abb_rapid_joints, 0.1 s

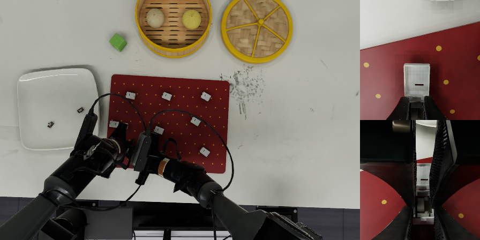R joints 58 122 -52 -21 -36 9, 205 148 15, 23 83 -51, 96 -27 0, 15. L joints -33 93 -46 1 48 -106, 212 171 27, -4 2 -100, 96 -27 -4, 10. Camera 267 6 696, 5 0 -100, 3 -100 1
T_ROB_R: MoveAbsJ [58.1,121.6,-51.6,-20.6,-35.6,8.8], vmax, fine, tool0;
T_ROB_R: g_MoveTo 14.8;
T_ROB_L: MoveAbsJ [-33.1,93.2,-45.6,0.7,48.4,-106.2], vmax, fine, tool0;
T_ROB_L: g_MoveTo 9.6;

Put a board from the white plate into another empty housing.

T_ROB_R: g_MoveTo 6.4;
T_ROB_L: MoveAbsJ [-33.1,93.1,-45.4,0.7,48.0,-106.2], vmax, fine, tool0;
T_ROB_L: g_MoveTo 24.6;
